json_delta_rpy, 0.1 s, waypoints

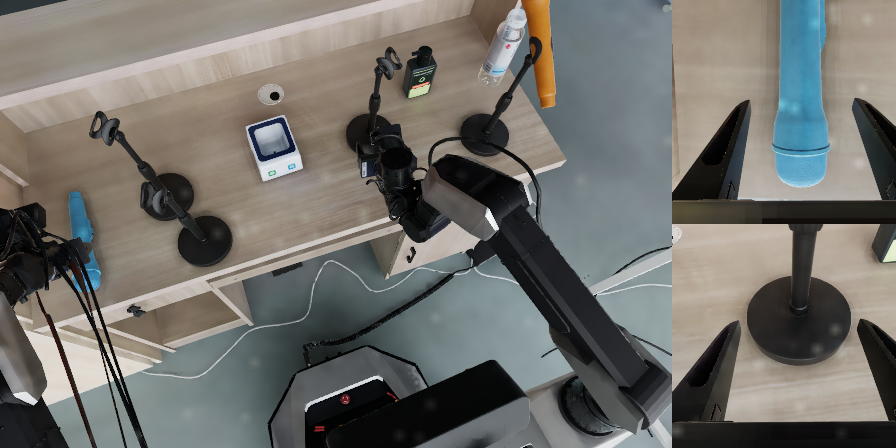R 584 -240 76, 93 -17 -32, -18 -98 -1, 75. L 576 413 72, 53 0 -85, -1 -100 0, 65. Camera 126 37 879, 36 -14 -92, -37 -93 0

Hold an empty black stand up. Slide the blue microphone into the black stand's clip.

{"right": {"position": {"x": -0.2, "y": -0.3, "z": -0.4}, "rotation": {"roll": -0.1, "pitch": 0.3, "yaw": 0.0}, "grip": 0.70}, "left": {"position": {"x": 10.4, "y": -1.7, "z": -26.4}, "rotation": {"roll": -0.1, "pitch": 0.5, "yaw": 0.1}, "grip": 0.60}}
